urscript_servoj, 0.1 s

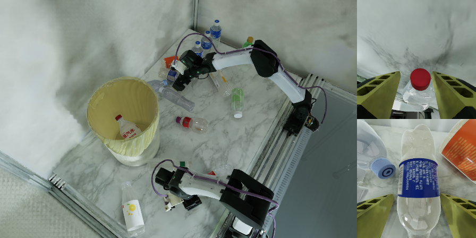R joints 16 142 110 -18 1 2, 603 -169 17, 61 13 -78, 20 -98 0, 86. L joints 6 94 49 -52 8 -54, 227 300 21, -11 -16 -98, 86 -51 -2, 57. Camera 128 518 1029, 29 -42 -86, -83 -56 -1
servoj([0.2721, 2.4819, 1.9153, -0.3225, 0.0162, 0.0287]) # right
rq_move(19) # right
servoj([0.1086, 1.6421, 0.8592, -0.9064, 0.1410, -0.9473]) # left
rq_move(98) # left

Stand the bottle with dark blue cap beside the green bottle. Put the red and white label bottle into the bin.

servoj([0.2704, 2.4795, 1.9187, -0.3080, 0.0206, 0.0230]) # right
rq_move(17) # right
servoj([0.1047, 1.6490, 0.8618, -0.8753, 0.1362, -0.9516]) # left
rq_move(96) # left
